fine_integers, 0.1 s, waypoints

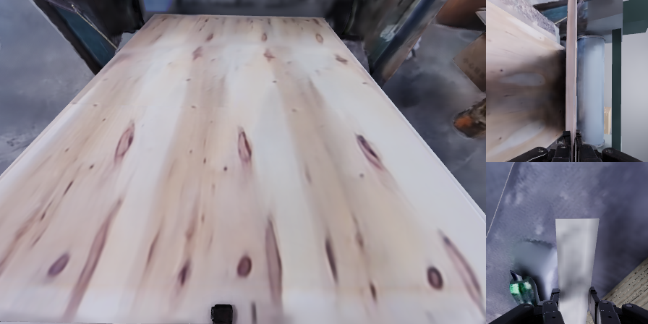R 539 -506 86, 41 24 -88, -50 87 0, 35. L 379 8 562, 93 0 -38, 38 0 93, 6. Camera 466 -11 866, 34 -1 -94, 1 -100 1
53907,-50619,8626,-6863,25758,1745,3527,37865,801,56176,14935,14848,10004,624

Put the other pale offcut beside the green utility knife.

53912,-50525,5559,-6855,25739,1702,25,37905,800,56229,14830,14768,10034,0
